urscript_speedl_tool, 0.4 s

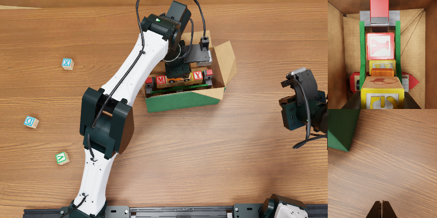R 302 674 250, -21 81 54, 93 0 36, 0. L 52 759 385, 35 94 4, 11 0 -99, 29. Camera 882, -1 94 33, 100 1 0

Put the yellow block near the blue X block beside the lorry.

speedl(in_tool([0.000, 0.000, 0.000, 0.00, 0.00, 0.00]), a=5) # right
rq_move(255) # right
speedl(in_tool([-0.001, -0.001, 0.002, -0.01, -0.01, -0.01]), a=5) # left
rq_move(112) # left
